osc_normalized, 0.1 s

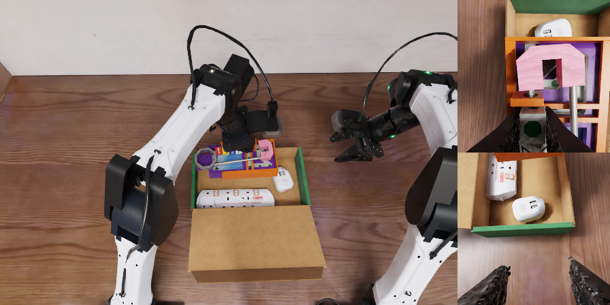R 374 -220 152, -2 64 -77, 100 2 -1, 50. L 383 0 157, 2 -34 -94, -100 -6 0, 18. Camera -13 41 818, 50 1 -87, 0 -100 -1

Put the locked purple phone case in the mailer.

[0.000, 0.000, 0.000, 0.000, 0.000, 0.000, -0.07, 0.008, -0.008, -0.044, 0.008, 0.001, -0.017, 1.00]
